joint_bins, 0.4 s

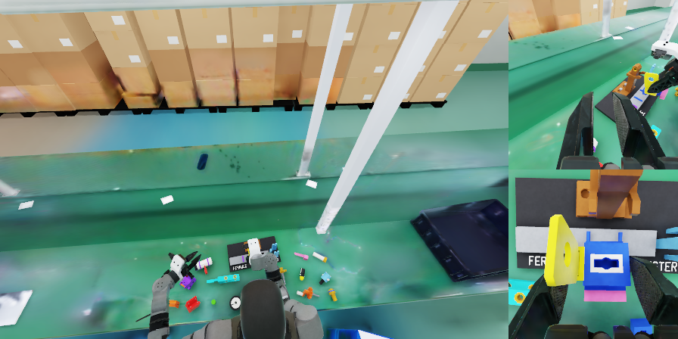R joints -48 19 -6 7 73 87 -92, 305 13 90, 45 8 -89, 14 -99 -1, 53. L joints 16 73 27 -2 -64 9 -52, 283 254 234, 74 -63 -23, -65 -76 0, 17. Camera -47 25 1129, 66 -4 -75, -7 -100 -1

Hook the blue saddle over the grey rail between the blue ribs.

129 127 126 128 126 129 128 37 128 128 128 128 128 128 128 52
